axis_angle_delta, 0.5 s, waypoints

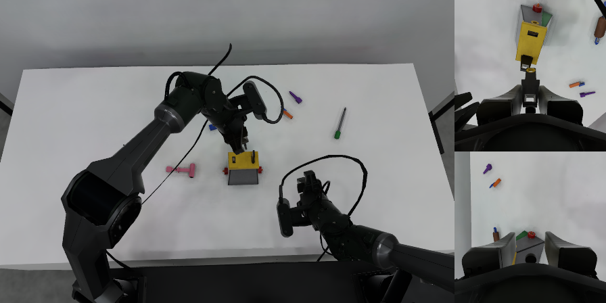R 239 -137 169, 64 10 -77, -74 -20 -64, 35. L 351 14 245, 2 -37 -93, 97 24 -8, 20. Camera 20 38 954, 38 2 -93, -1 -100 -2

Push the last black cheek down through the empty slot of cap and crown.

right position: 0.0 0.0 0.0; gripper: 3.6
left position: -0.5 1.5 -3.1; rotation: 0.44 -0.33 -0.84 12.8; gripper: 0.0
